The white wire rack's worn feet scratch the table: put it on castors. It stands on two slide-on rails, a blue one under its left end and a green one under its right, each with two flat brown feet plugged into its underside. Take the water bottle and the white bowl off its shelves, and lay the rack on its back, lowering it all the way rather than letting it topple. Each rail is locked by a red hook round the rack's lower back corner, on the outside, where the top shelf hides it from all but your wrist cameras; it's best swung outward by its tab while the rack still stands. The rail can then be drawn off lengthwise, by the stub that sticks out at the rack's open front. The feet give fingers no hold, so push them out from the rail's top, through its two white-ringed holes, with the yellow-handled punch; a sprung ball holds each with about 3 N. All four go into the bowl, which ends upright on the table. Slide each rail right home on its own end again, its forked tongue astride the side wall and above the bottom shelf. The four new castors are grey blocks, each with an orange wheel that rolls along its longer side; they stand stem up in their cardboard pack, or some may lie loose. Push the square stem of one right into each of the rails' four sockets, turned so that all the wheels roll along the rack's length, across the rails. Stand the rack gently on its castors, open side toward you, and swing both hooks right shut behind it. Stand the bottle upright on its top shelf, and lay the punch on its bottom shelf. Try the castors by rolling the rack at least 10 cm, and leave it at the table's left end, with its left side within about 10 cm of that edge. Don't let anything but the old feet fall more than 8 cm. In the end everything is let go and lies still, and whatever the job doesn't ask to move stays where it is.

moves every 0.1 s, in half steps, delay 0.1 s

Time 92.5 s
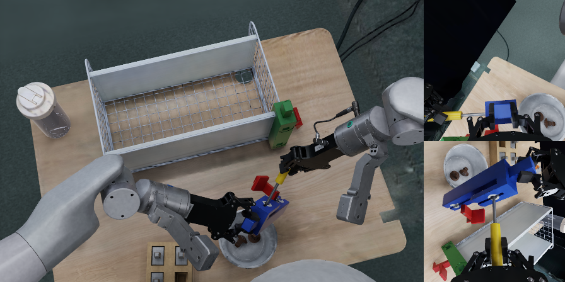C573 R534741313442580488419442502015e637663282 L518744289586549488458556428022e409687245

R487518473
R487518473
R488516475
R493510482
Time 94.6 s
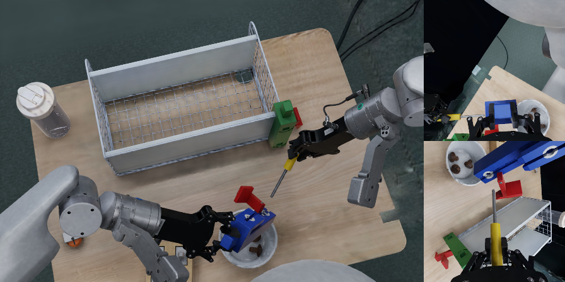C573 R537736319442580487419442502015e638662281 L508723278586549487458556428022e401676229

hold
hold
R495508493
R491514484
R488518477
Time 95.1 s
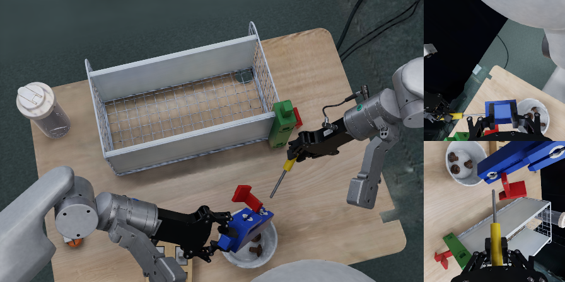C573 R537737318442580488419442501015e638662281 L507722278586549488458556428022e400675228

R488520475
R493516482
R493516482
R489518482
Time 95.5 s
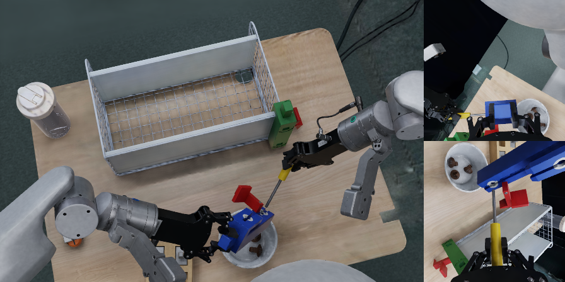C573 R535740314442580487419441501015e638663281 L507722278586549488458556428022e400675228

R488520477
R493514484
R491514482
R489516480
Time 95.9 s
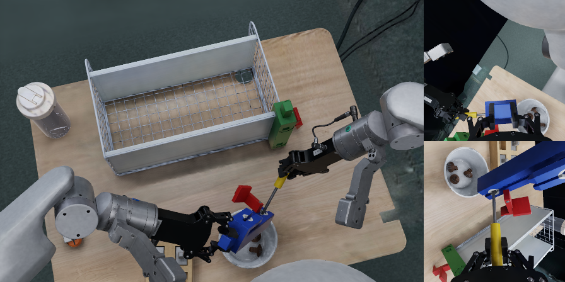C573 R533742311442580488419441502015e638664282 L507722278586549488458556428022e400675228

R488520475
R488518475
R491512484
R496506491
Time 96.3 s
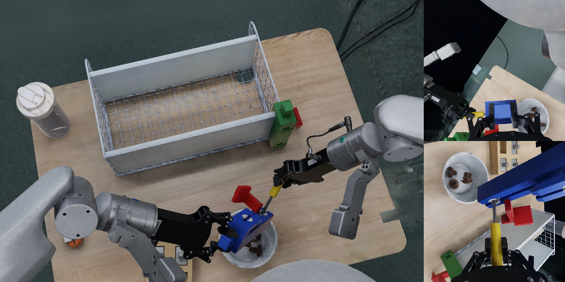C573 R531745307442580488419442502015e637664282 L507722278586549488458556428022e400675228

R515482527
R534458557
R542444581
R540444581
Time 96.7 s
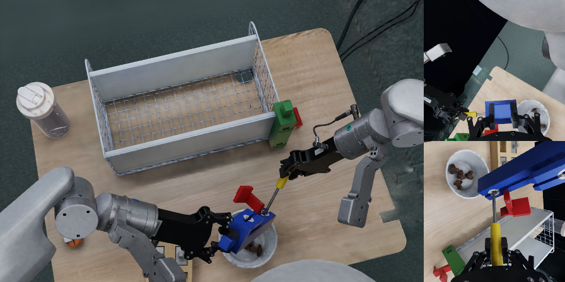C573 R535740313442580486419442502015e638663281 L507721278587548487458556428022e400675228

R546448539
R554452496
R558452474
R556452474
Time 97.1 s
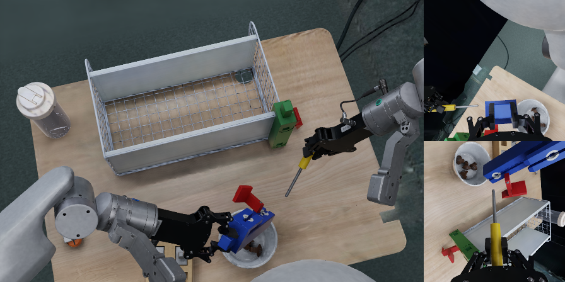C573 R545730317442581486418442502015e642663275 L507722278587549488458556428022e400675228

R556452474
R556452474
R533472488
R508490501
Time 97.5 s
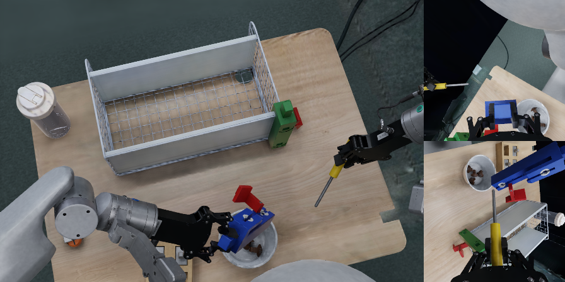C573 R556721311442580486419442502015e647666262 L507722278586549488458556428022e400675228

hold
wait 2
L490506510495494503490e500496500
L460524541484482511490e500486502
L419540577470466519490e499474504
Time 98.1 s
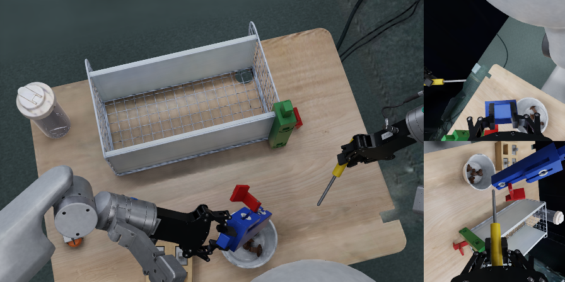C573 R556721311442580487419441502015e648667261 L505723280586550489459553425022e400674228

L378550602463450524490e499462504
L346548608457440525490e500452500
L321536601455436524490e500450498
L313516588460436521490e501452494
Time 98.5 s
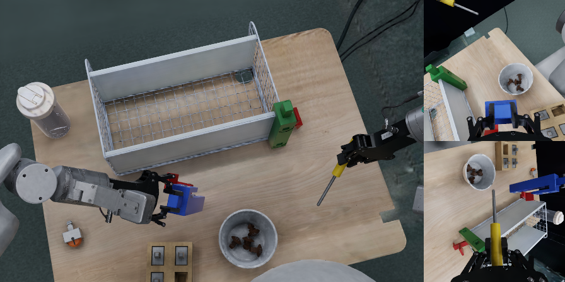C573 R556721311442580487419442502015e648667261 L479733299578562502486522403022e400667229

L329498568467440514490e501456492
L361488548476452508490e501466492
L414486527487470504490e501478494
L466494510496488501490e501490496
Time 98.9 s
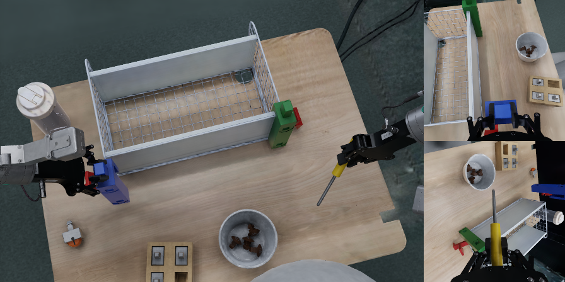C573 R556721311442580487419442502015e648667261 L448733312569571516522500402022e400659228

L494498499
hold
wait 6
L497510528
L492520555
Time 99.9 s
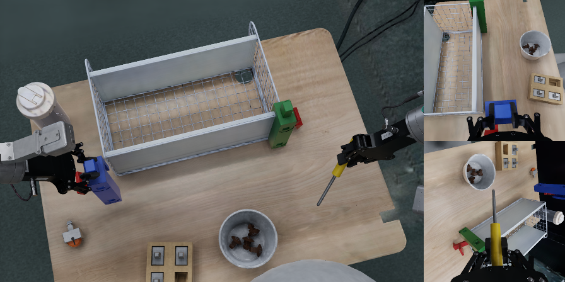C573 R556721311442580487419442502015e648667261 L446732313568571517525499403022e401658229

L492528568498500500490
L497522550
L504514535
L504512525
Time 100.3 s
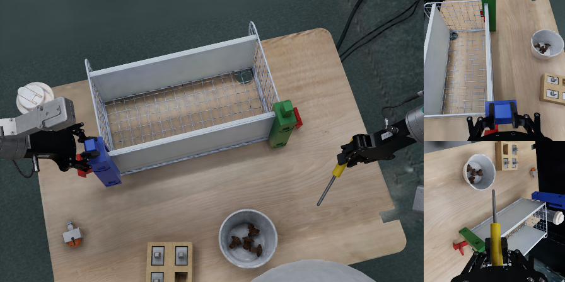C573 R556721311442580487419442502015e648667261 L444736324569571517526498403022e404660240

L500514520
L500522510
L503526505
L504532503
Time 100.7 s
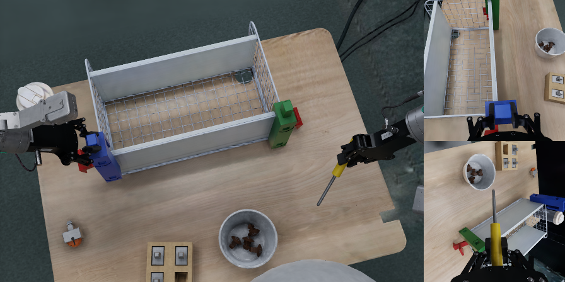C573 R556721311442580487419442502015e648667261 L444740327568571517525498403022e406661244

L502536502
L502544500
L502546500
L502536500
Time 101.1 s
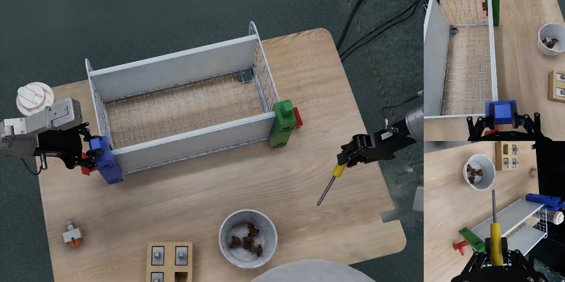C573 R556721311442580487419442502015e648667261 L444747327569571517525498403022e406664246

L500530500
L500528500
L502526498
L502520500
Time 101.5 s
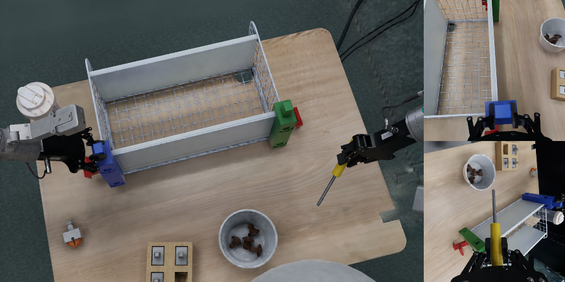C573 R556721311442580487419442502015e648667261 L444753327569571517525498403022e407667248

L500516500
L500514500
L502512500
L502512500
